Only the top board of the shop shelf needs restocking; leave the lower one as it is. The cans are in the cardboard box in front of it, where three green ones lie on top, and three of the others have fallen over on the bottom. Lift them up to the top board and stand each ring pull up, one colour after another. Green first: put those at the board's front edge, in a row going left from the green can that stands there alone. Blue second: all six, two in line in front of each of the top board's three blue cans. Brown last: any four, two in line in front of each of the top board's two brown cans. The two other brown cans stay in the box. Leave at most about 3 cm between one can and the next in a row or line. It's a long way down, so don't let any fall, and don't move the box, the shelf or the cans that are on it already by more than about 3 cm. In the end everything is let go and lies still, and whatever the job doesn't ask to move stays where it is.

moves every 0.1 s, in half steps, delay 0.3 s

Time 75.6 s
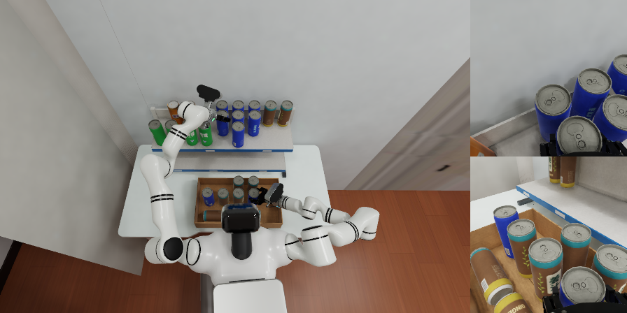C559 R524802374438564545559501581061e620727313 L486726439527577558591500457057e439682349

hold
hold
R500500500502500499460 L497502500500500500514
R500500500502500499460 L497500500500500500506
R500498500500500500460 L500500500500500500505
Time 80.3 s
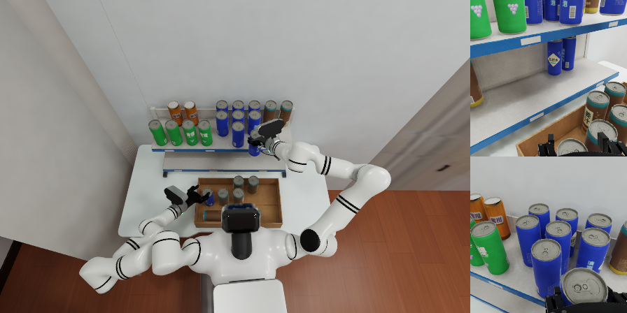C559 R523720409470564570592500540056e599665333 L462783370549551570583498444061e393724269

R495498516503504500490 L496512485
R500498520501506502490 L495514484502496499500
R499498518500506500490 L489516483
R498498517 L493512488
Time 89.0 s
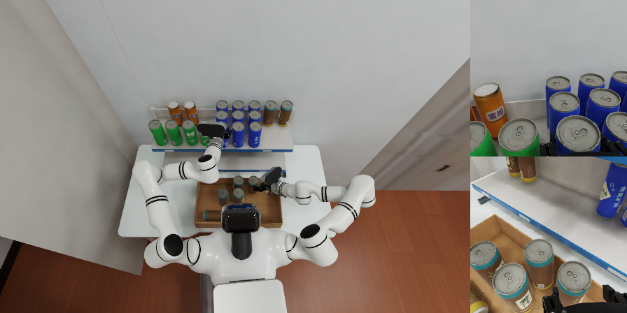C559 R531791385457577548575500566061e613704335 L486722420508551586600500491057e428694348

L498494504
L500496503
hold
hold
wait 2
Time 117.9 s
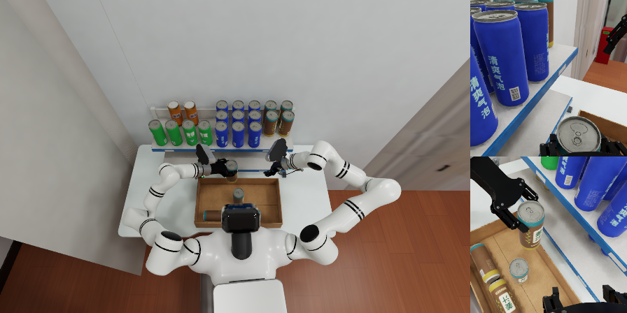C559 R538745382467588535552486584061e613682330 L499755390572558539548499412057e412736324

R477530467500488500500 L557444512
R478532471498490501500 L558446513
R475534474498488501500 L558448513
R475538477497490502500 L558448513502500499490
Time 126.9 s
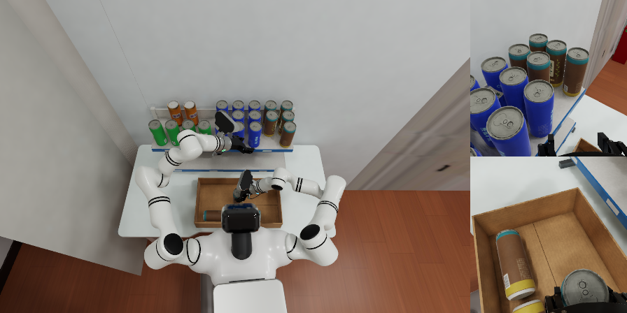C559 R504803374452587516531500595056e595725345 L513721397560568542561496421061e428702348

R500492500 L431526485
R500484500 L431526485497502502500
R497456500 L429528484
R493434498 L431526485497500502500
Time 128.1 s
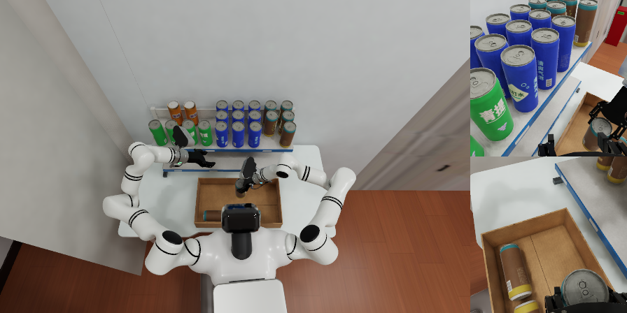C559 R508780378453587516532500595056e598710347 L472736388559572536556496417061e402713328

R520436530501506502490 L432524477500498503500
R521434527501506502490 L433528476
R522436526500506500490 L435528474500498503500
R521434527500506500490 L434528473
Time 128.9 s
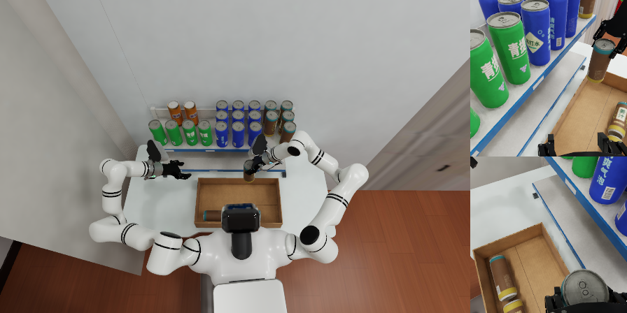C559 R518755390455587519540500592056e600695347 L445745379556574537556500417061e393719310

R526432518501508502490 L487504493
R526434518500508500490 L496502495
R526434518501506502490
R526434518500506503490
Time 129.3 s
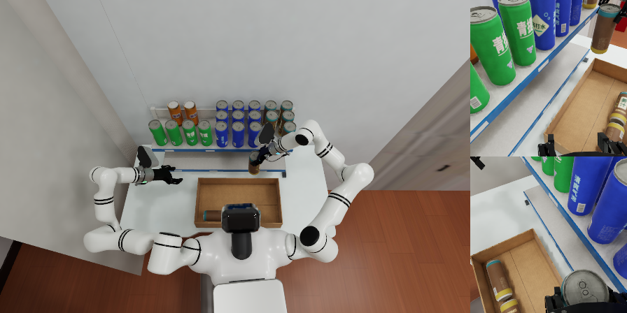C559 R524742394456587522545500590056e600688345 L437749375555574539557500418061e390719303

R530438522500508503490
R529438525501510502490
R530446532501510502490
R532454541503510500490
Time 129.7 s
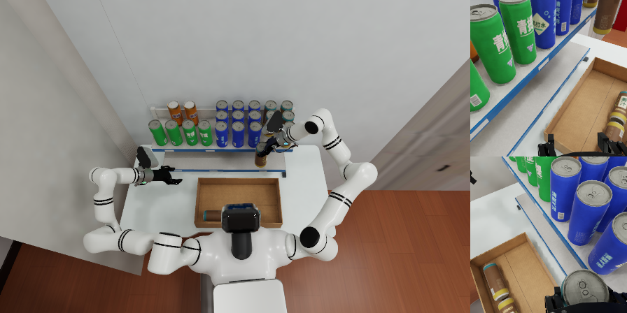C559 R531730398458588523549501587056e598682344 L437749375555574539557500418061e390720302

R527474548501512502490
R516486543501510502490
R510496535500508500490
R499496518
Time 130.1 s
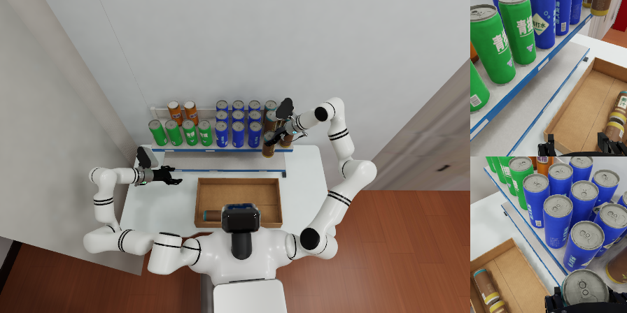C559 R539721406460587528556500583056e595677344 L437749375555574539557500418061e390720302

R495500516501502502490
R497504520501502502490
R499504521501504502490
R495502516
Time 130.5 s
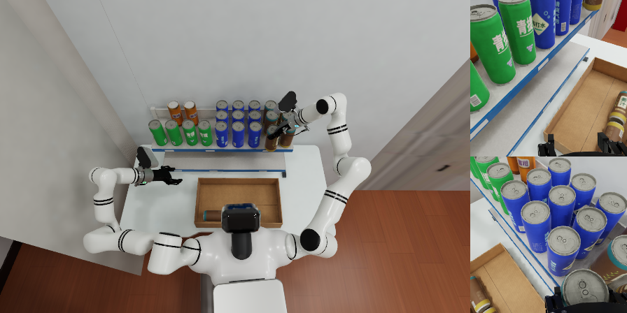C559 R541720413461587530561499579056e591676346 L437749375555574539557500418061e390720302

R494502515500502503490
R494502515
R494500515501502502490
R495500514
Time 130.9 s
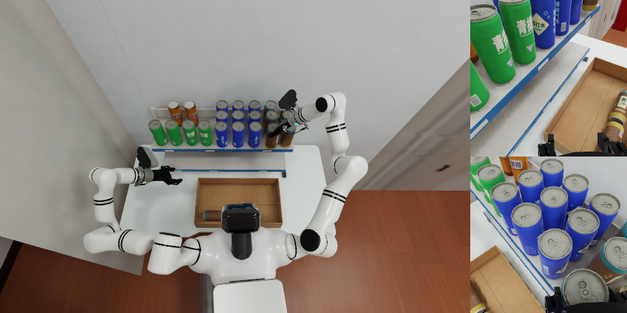C559 R542721416462587531563500578056e589676347 L437749375555574539557500418061e390720302

R493500508
R492500503
R493498500
R493498500
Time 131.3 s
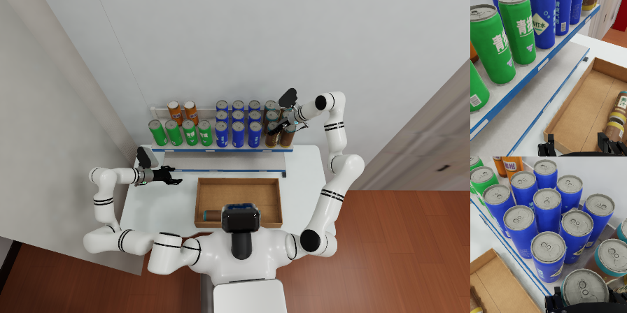C559 R543722419462587532564500577056e587676348 L437749375555574539557500418061e390720302

R493498500
R493498500
R494498499
R497498500
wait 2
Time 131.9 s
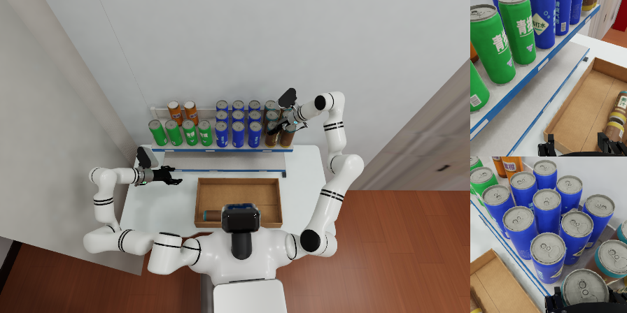C559 R542722419462587532564500577056e587677348 L437749375555574539557500418061e390720302

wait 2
R499504506
R500510513
R501512514
R501512512
R500512507
R501516504
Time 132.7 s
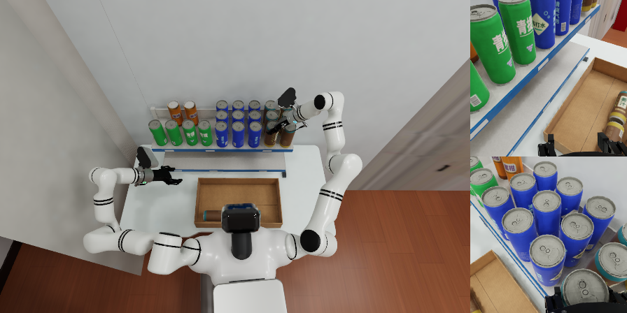C559 R542723421461586532564500577056e586677349 L437749375555574539557500418061e390720302

R504516502
R504510502
R503504500
hold
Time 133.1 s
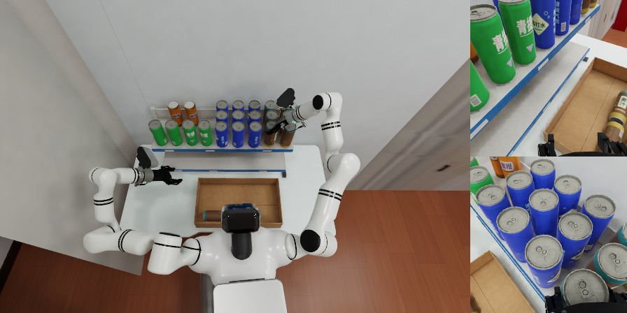C559 R541725422461586532564500577056e585678350 L437749375555574539557500418061e390720302

hold
hold
hold
R501500502500502500514
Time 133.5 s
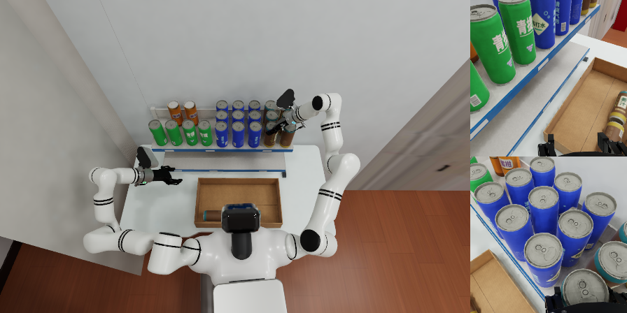C559 R542726422461587532564500577056e585679350 L437749375555574539557500418061e390720302

R501500502500502500507
R503500500500500500505
R503502498
hold
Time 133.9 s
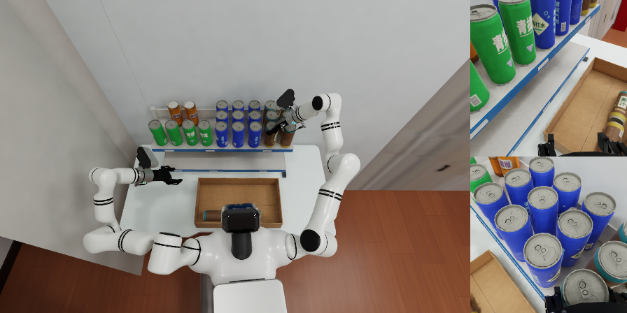C559 R541726422461586532564500577058e585679350 L437749375555574539557500418061e390720302

hold
hold
R505490494
R510478490
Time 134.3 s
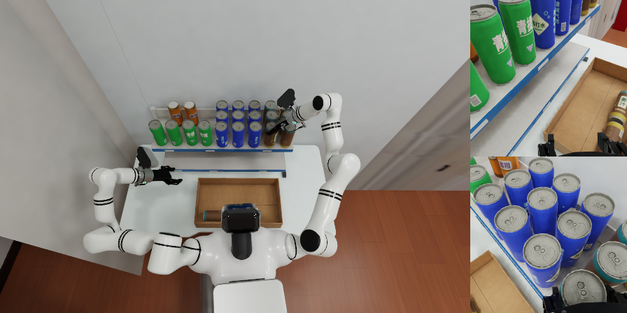C559 R542726422461586532564500577061e585678350 L437749375555574539557500418061e390720302

R521454484
R526436478503500500500
R522446460506496505500
R519464443507492510500
R535492438505492509500
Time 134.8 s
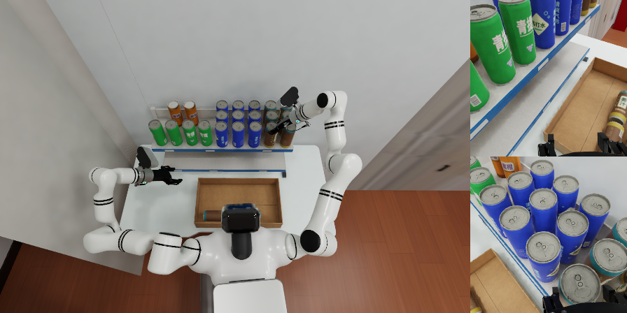C559 R545720419462587532564500577061e587676348 L437749375555574539557500418061e390720302

R539508440503492510500
R542526443502494509500
R544538449500496507500
R546548455501498504500
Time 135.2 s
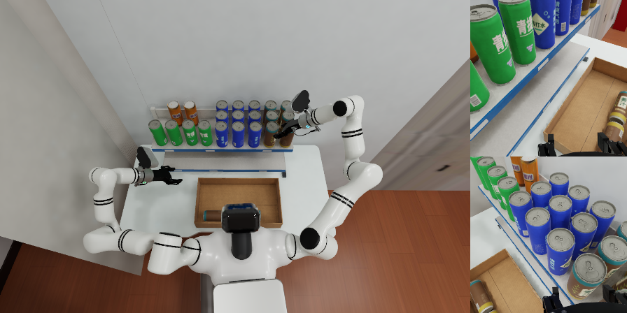C559 R547713408453582533558501581061e600676340 L437749375555574539557500418061e390720302

R547552459500500503500
R545556460500500503500
R542556463501500504500
R542558463
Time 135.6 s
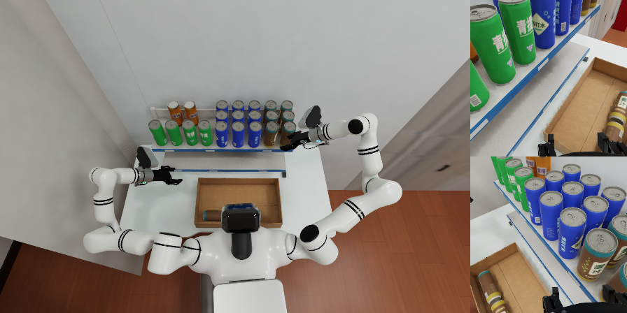C559 R554720397448579532554502584061e614682329 L437749375555574539557500418061e390720302

R541560461500504503500
R538558461
R540560460500506503500
R523536475
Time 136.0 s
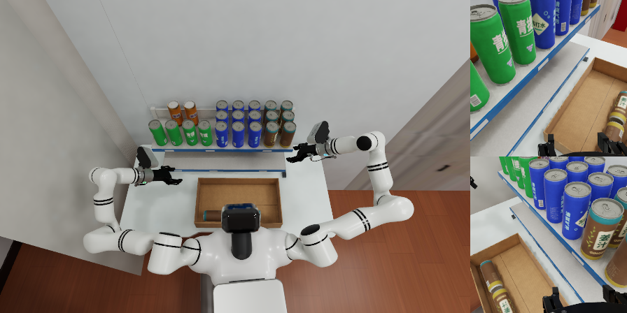C559 R562730390445577533553502585061e622688317 L437749375555574539557500418061e390720302

R521534474
R519528475503502500500
R521534471
R515522483
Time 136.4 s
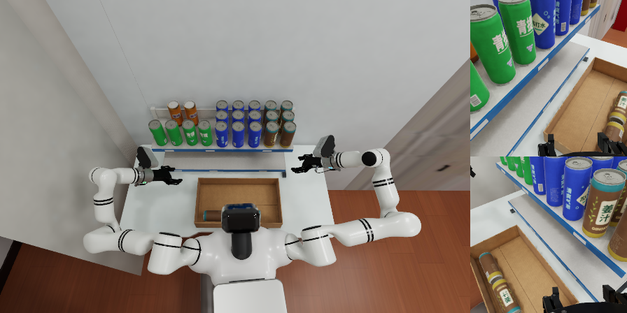C559 R568739383445576535555502584061e627693306 L437749375555574539557500418061e390720302

R510518487501502502500
R507516487
R511520484
R510514490501502502500
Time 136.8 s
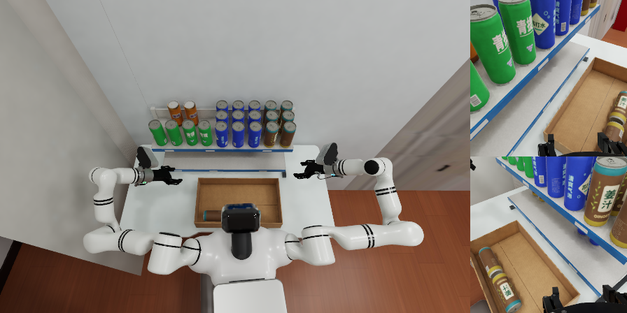C559 R570743379445575536556501583061e628696300 L437749375555574539557500418061e390720302

R508512491
R507512490
R505510491
R505510491502502499500
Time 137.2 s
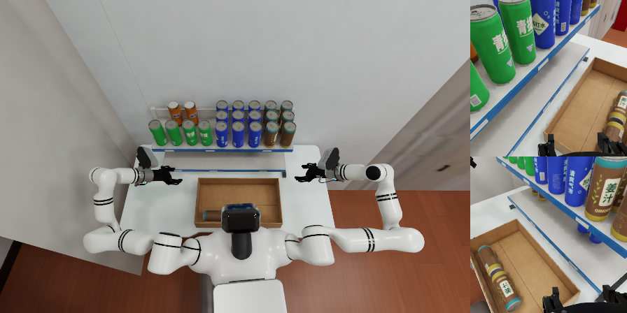C559 R572746377445575537556500583061e628699296 L437749375555574539557500418061e390720302

R504506495
R503504498
hold
hold
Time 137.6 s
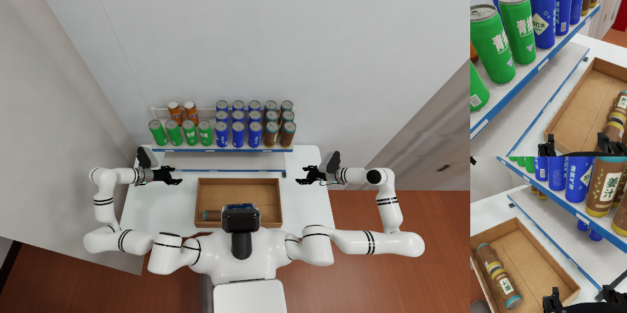C559 R573748375445575538557500582061e628700293 L437749375555574539557500418061e390720302

hold
hold
hold
hold
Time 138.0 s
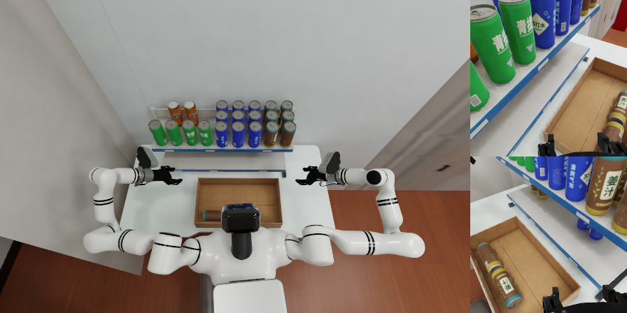C559 R573748375445575538557500582061e628700292 L437749375555574539557500418061e390720302

hold
hold
hold
hold
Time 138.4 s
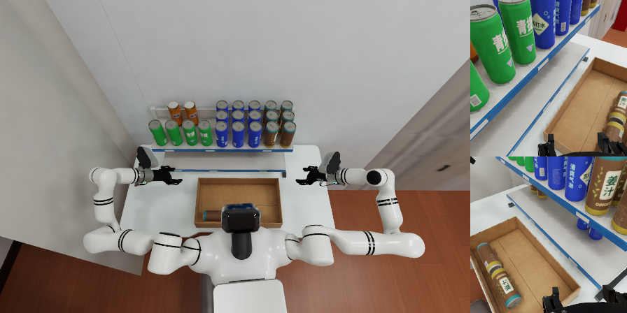C559 R573748375445575538557500582061e628700292 L437749375555574539557500418061e390720302

hold
hold
hold
hold
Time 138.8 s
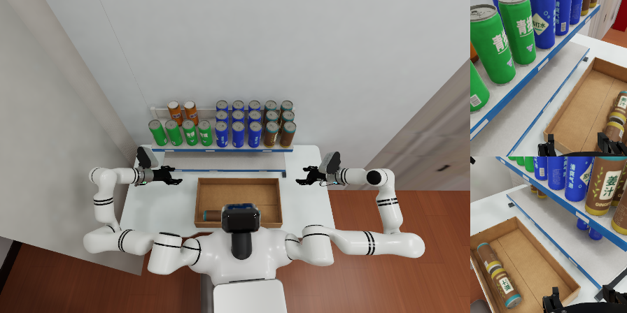C559 R573748375445575538557500582061e628700292 L437749375555574539557500418061e390720302

done
